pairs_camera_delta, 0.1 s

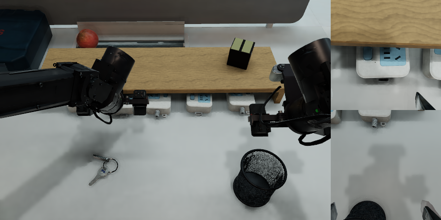R 232 32 565, 0 22 98, 100 -1 1, 87. L -125 -8 711, -2 11 99, 100 -1 2, 87. Camera 607, 0 -64 -77

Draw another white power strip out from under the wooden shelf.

R: position x=+0 y=+0 z=+0 grip=+1 | L: position x=+7 y=+1 z=-1 rotation rx=+0.4 ry=-1.4 rz=-1.0 grip=+1
